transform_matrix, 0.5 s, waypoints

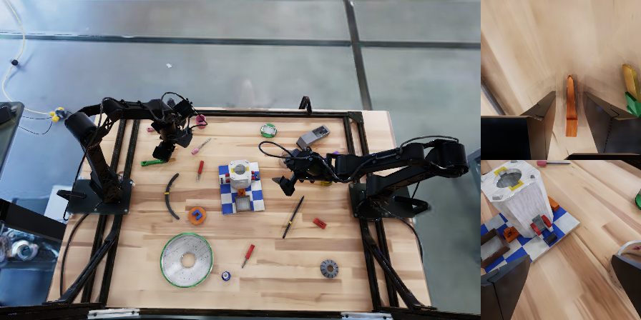R 81 -140 87, 31 66 -69, 83 -54 -14, 80. L 214 275 16, 3 8 -100, -96 28 -1, 27. Camera -314 6 1024, 42 0 -91, 1 -100 1
right matrix: 0.464 0.831 0.307 0.081 0.527 -0.537 0.658 -0.140 0.712 -0.144 -0.687 0.087; gripper: 0.080
left matrix: -0.277 -0.960 0.031 0.214 -0.957 0.279 0.082 0.275 -0.087 -0.007 -0.996 0.016; gripper: 0.027

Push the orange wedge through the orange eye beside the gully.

right matrix: 0.465 0.830 0.307 0.081 0.526 -0.538 0.658 -0.140 0.712 -0.144 -0.687 0.087
left matrix: -0.277 -0.960 0.030 0.214 -0.957 0.278 0.082 0.275 -0.087 -0.006 -0.996 0.013; gripper: 0.000
